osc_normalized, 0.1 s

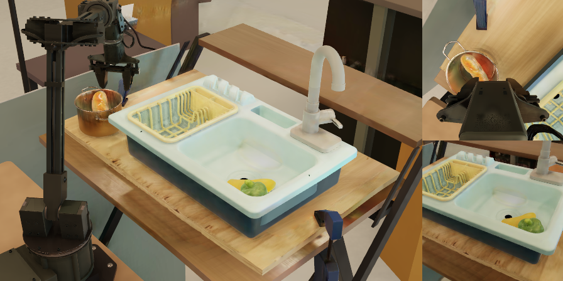R 287 281 107, 5 6 -100, 66 -76 -1, 42. Camera -275 -656 665, 55 63 -54, 76 -65 1

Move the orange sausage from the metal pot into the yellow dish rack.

[-0.020, 0.021, 0.000, 0.037, -0.044, 0.104, -0.55]
